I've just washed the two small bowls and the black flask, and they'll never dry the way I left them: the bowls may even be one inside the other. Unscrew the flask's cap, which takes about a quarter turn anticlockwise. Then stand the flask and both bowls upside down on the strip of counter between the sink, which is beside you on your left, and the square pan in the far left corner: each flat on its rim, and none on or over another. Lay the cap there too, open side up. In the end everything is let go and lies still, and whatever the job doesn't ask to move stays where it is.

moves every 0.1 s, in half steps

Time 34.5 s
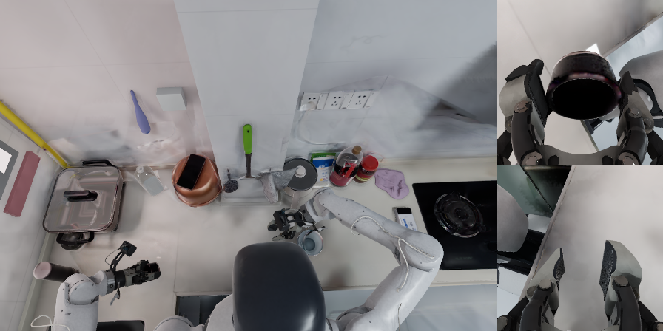C563 R519772311421551466471518594037e621709282 L407781281567568529574442466069e390723189

R546514508487512475500 L431520479489498521490e490462503
R546512508487514475500 L431522475489498521490
R546514508487514475500 L431522475489498521490
R546514508489514475500 L431522477489498521490
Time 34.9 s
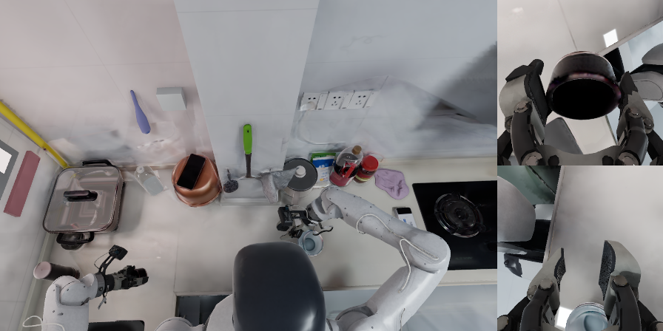C563 R527775312426559468483530594036e621702281 L396785277557578525581450470069e388719190

R546516510489516475500 L431522479489498521490
R546514508489516477500 L433522477491498520490
R546516508489516477500e507488488 L433522477491498520490
R546516508489516477500e509494488 L433524477491498520490e494484510
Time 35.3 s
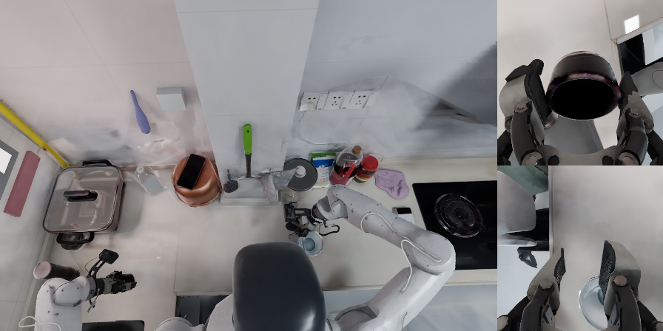C563 R537779314435570470502540592036e621697279 L380790272544588519589462474069e387718191

R544514510489518477500 L433524479491498518490e491484512
R545516512491520478500 L433524477489498517490
R546518510491520478500 L433524477491498518490
R546518508491520478500e513502487 L435526477491498518490
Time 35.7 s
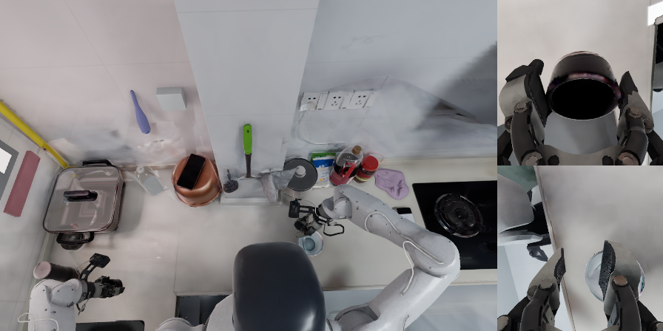C563 R546783316443578474521545587036e622694277 L367795267532594514593472477069e386716193

R546518508491520478500e515508487 L435528479491498516490
R542516508493522482500 L437526481493498516490
R544518508493522482500 L435528479493498516490
R546518506493522480500 L435528479493498516490
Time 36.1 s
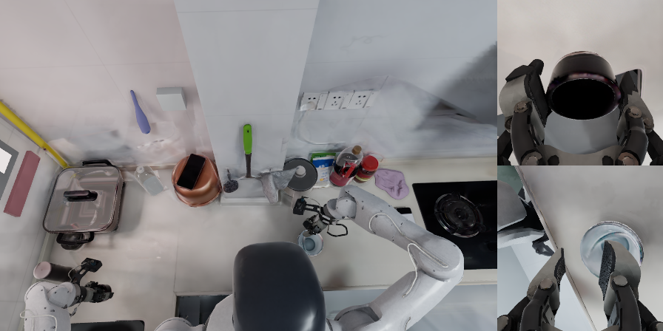C563 R555787318452584477541545579036e624695275 L354801262521597509596482479069e385716196

R546520508495522480500 L437528479493498516490
R546520508495522480500 L437530479493498514490
R544520506495524480500 L437532479493498514490
R544520506495524480500 L437532479493498514490
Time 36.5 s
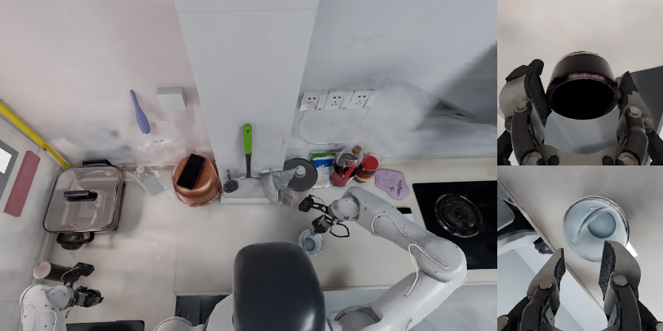C563 R563790320460590481558541571036e625694274 L343806259511599505598490481069e383717199

R532514504497516486500e508508492 L441532479493498512490
R522508501496510492500e508510494 L441532479493498512490
R508504502498506498500 L463520486496498508490
R510506502498506496500 L475516489498498506490
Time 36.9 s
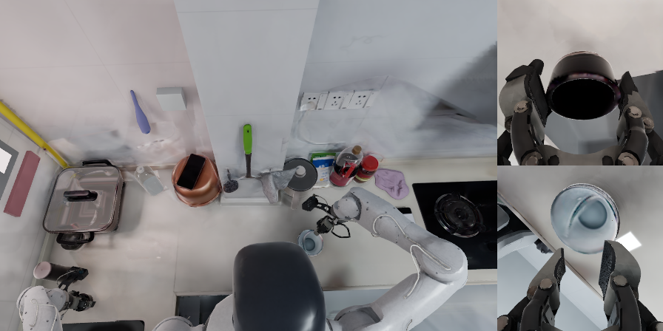C563 R568793320466592482567537564036e626695273 L332812255504600501598497482069e381717205

R514508503498508494500 L474520493498500506490
R518508503498510492500 L476522491e491486526
R518508503498510492500 L484520495e491484526
R520508505498510492500 L491524490
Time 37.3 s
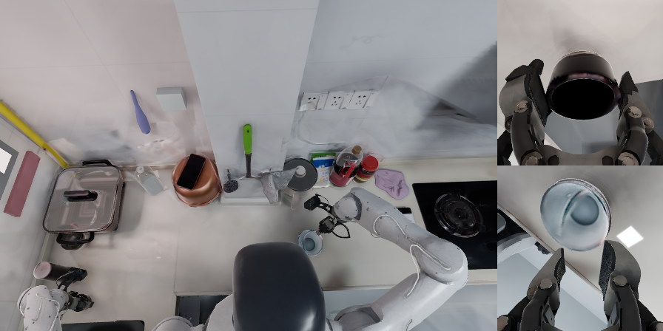C563 R572794320469594483573534560036e626695273 L329817254502600501598498482069e380716209

R520508503498510492500 L492526492498498502490
R518508503498508494500 L494522496
R512506503498506494500 L494518498
R512506503500506494500 L496514498
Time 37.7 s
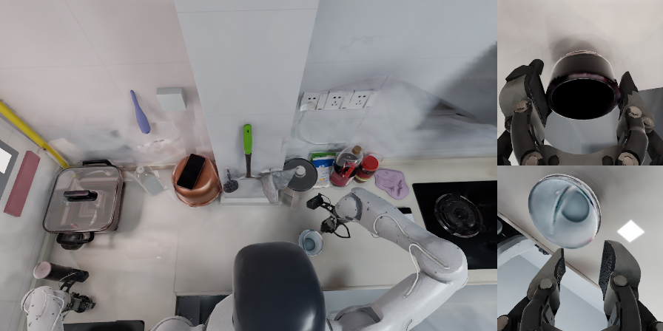C563 R575796321473595484577531555036e625694273 L328821253501600500598499482069e379715212

R510504502 L496510498
R508504500500504498500 L496510500e495488518
R508504502498506498500 L496510500e495486522
R508504502498506496500 L494510494496500504490
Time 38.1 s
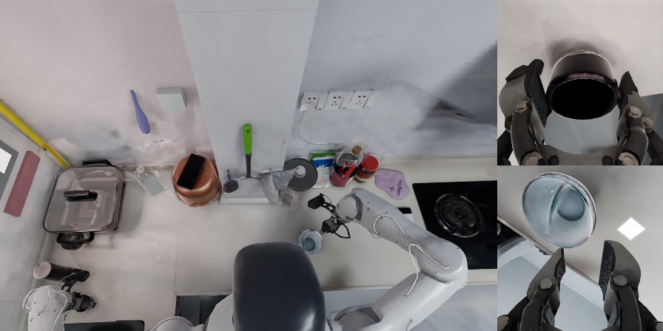C563 R576796321474595484579530553036e625694273 L328823254501600501598499483069e378714215

R508504502 L496508494
R504502500 L498504498
hold
hold
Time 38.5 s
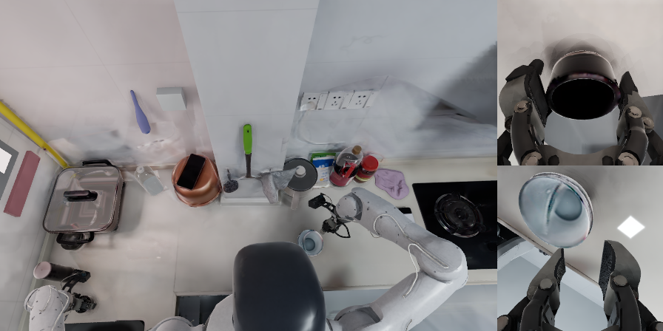C563 R577797322475596484580529552036e625695274 L328824253500600499598500482069e378714216

hold
hold
R496528498 L498502500
R492556496 L500506500
R490562492 L500506500
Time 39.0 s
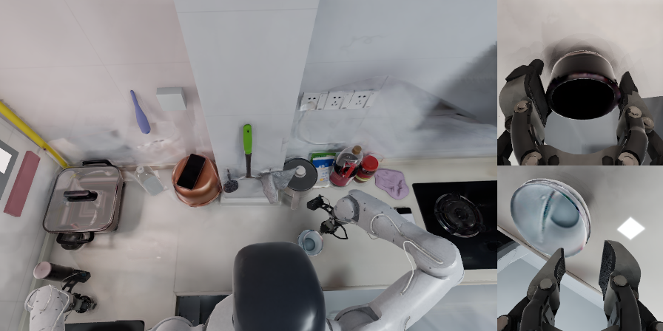C563 R576803321475596485580529552036e624697276 L327824253500600500598500483069e378713217

R491552490 L500506500
R490540492 L498506500
R492532494e500522508 L500506500
R496518498500500500464e502516502 L500504500500500500532
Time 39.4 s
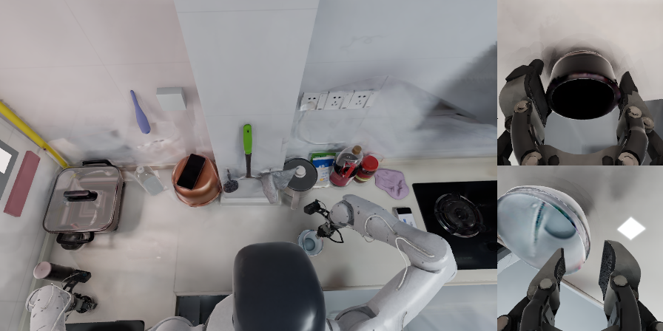C563 R574811320476596484580529552030e623700279 L327826253500600500598500483071e378713219

R496506502500502500464 L500502500500500500532
R500500504502500500477 L498500500500500500527
R498498502 L498500500500500500508
hold
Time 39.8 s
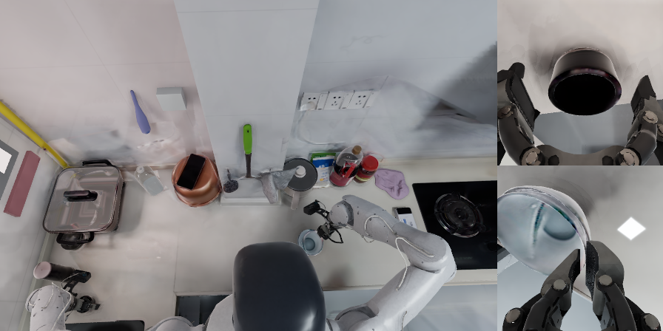C563 R574811320476596484580529552005e623700278 L327826253500600499599500483100e378713218

hold
hold
R498458502 L504456502
R498418502 L506412502
R498438506 L509414512506498500500
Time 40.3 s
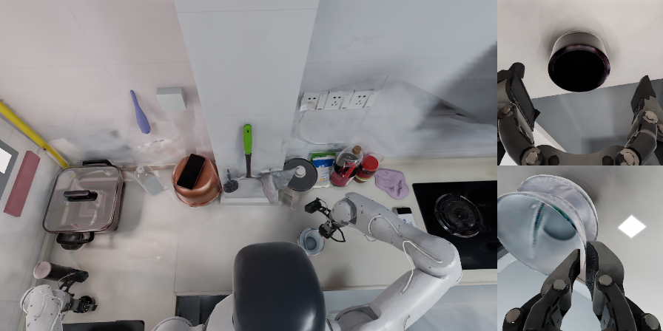C563 R574803320476596484580529552005e625698276 L328816253500600498598499482100e380715210

R498476506e511500487 L513446515506500500500
Re506508494 L518470509
L514478505
L512482503
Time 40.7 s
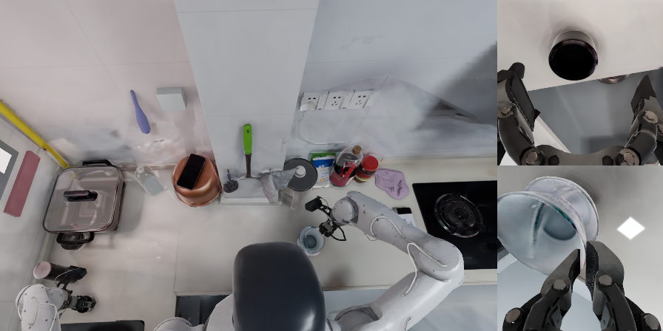C563 R574801320476596485580529552005e626698274 L331809255501600500598499482100e381715204

L508486500
L506488500
L506490500
L506492498e507510486
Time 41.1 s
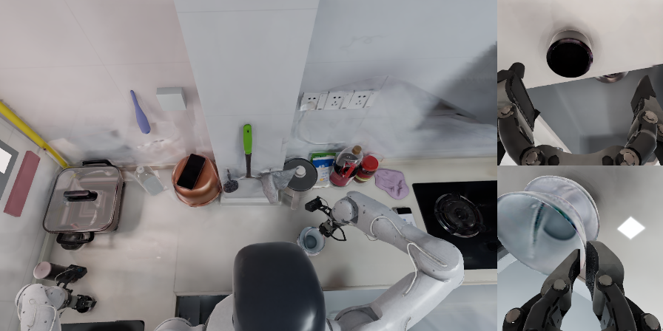C563 R574801320476596485580529553005e626698274 L333807255500600500598499482100e382715202

L504492498e507510488
L506492502
L506494502
hold
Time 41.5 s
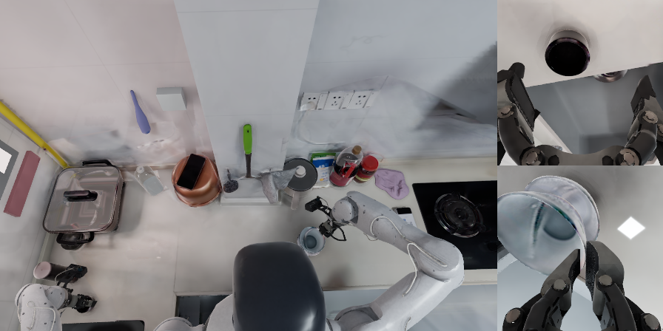C563 R574801320476596485580529552005e626698274 L333805256501600500598499482100e383716201

hold
L500500496
L500500496
hold
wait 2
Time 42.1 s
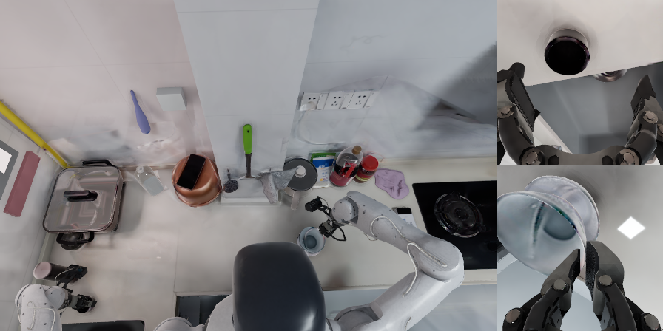C563 R574801320476596485580529552005e626698274 L334805256501600500598499482100e383716200

R500470500 L524492507504500494521
R500440500 L547486516507500486521
R498444508 L537488514505502488514
R482462505500506508496 L539486514505502486500
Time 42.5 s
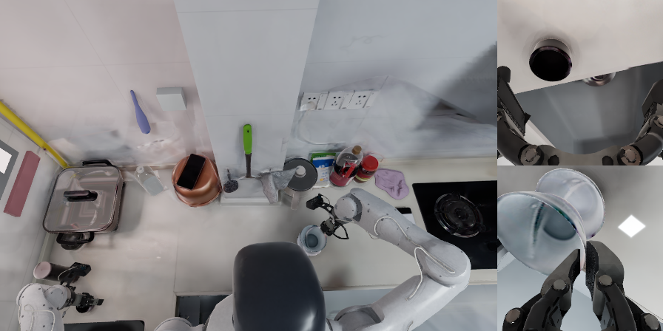C563 R574793320476596484580529552005e627695272 L340803258507600503598494482120e383716199

R466474494493512514496 L555482517507502482500
R454480492491514518496 L563480521509504480500
R450486490489514519496e508522498 L563480521509504480500
R450490490489514521496e508526498 L563478521509502480500
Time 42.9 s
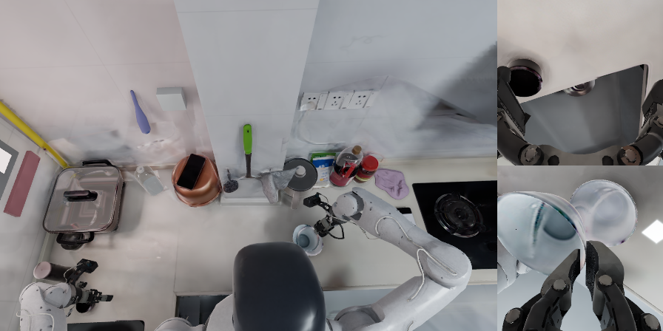C563 R564789317461590480580544541005e628697271 L354799262523597509596480480120e384715197

R450490490489516521496 L563478521509502480500
R450492492489516519496 L563480521509502482500
R450492490489514519496 L563480519509502482500
R450492490487512519496 L563480519509502480500
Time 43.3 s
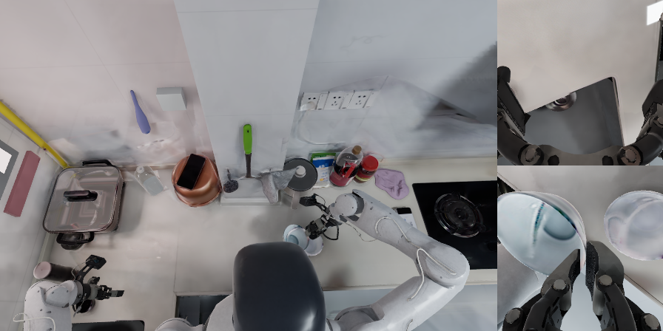C563 R554787315446581478576558529005e629701271 L367795267536592515592468477120e385715194

R450492490487514519496 L563480519509502480500
R450492492487514519496e504526502 L563480521509504480500
R449490487487512519496e504528502 L563480521509502480500
R449490487485512519496 L563480519509502480500
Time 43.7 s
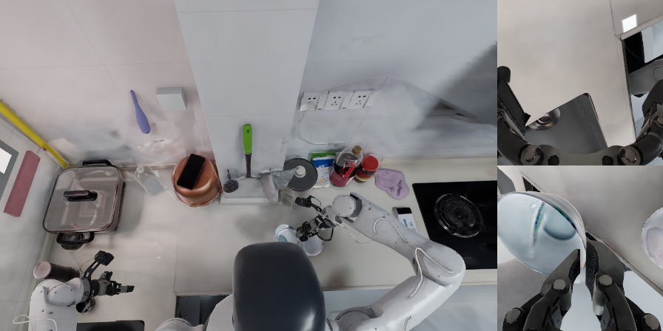C563 R543784313433571476569570515005e629705272 L380790271549585520586457473120e386715193

R449492487485512519496 L565480519509502480500
R448492489485512519496 L565480521509502480500
R449492487485510519496 L565480521509502480500
R449492487485508519496 L565480521509502480500
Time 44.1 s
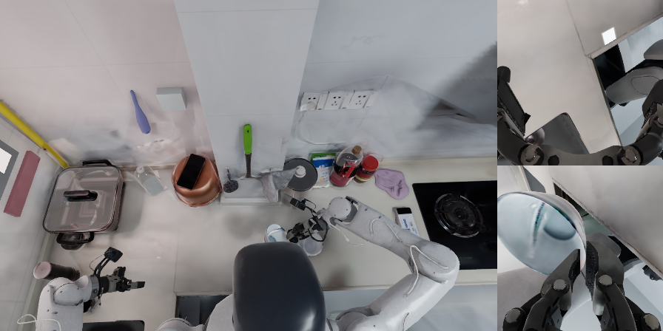C563 R533782311422558475559580502005e628708274 L393786275561576525579447469120e387716192

R449492487483510519496 L565480521509502480500e504518494
R449492487483510519496 L565480521509502480500e506520494
R449492487483508519496e493532512 L565478523511502481500
R447490487483508519496e491534512 L565476523511502481500
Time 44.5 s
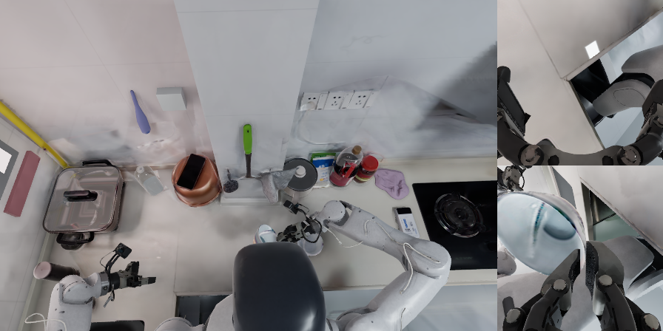C563 R523780308414543474547587488005e626713277 L406782280571565528571439464120e387718191

R448492489483508519496 L565478521511502481500
R449492487483506519496 L565480523511500481500
R449492487483506519496 L565478521509500480500
R448492489481506519496 L565478521509502480500
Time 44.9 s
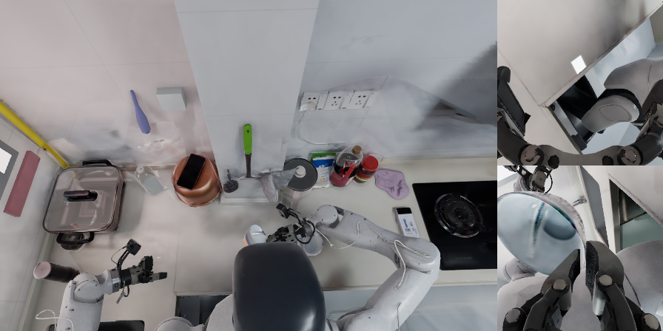C563 R513777306407527474534590474005e623719280 L419777284579552532562432460120e388721191

R448492489481506519496 L565478521511502479500e504530502
R448492489481506519496 L567478521511502479500e506538502
R449492487481504519496e477544513 L567476523511502481500
R449494487481502519496e475548513 L567476523511502481500
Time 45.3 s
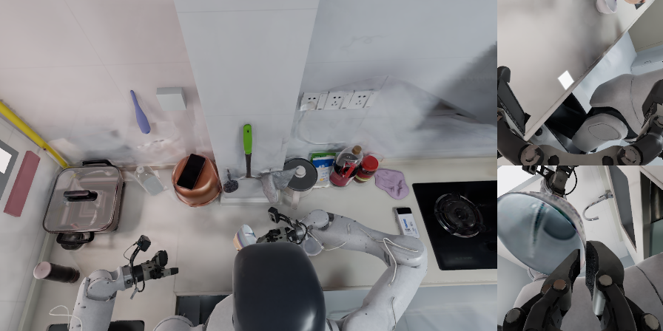C563 R503775304404511475520590461005e619725283 L432773288586538535551427454120e389726192

R447492487481502521496 L565478521511502481500
R451492488483502519496 L565478521511502481500e508540508
R455492488485502515496 L567476521511502481500e512548509
R468494490489502511496 L567474523511500479500
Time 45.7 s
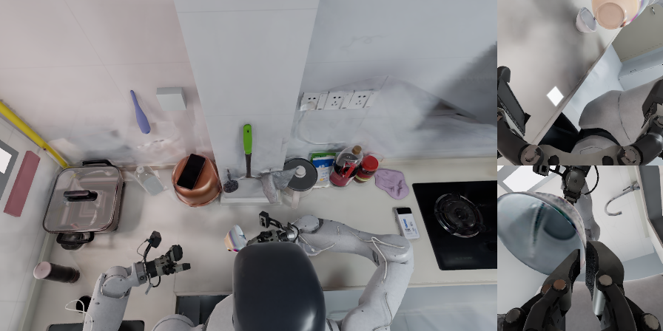C563 R494773302403497476509586451005e614732285 L445768293590523537540425448120e390732194

R476496493492500508496 L565476523511500479500
R488500499 L539486512507500488500
R488498499498500506496 L532488510504502492500
R486498499496502506496 L533488514506500490500e516540507
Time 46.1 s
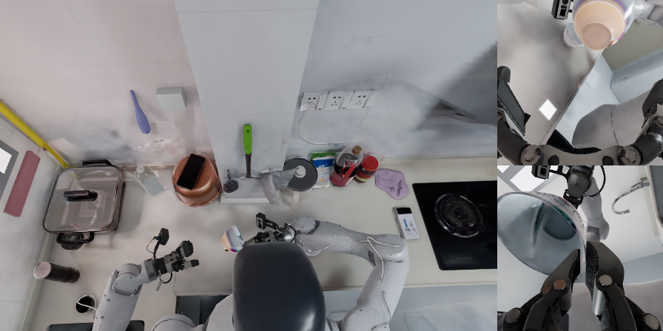C563 R492773301403493477506585448005e612734286 L452766295592514538534424445120e391736196

R478496495492500508496 L539486514507502488500e522548507
R474494495492500510496 L535486512507500488500
R476494495494500510496 L528488509504500492500
R480496495494500508496 L522490507504500492500
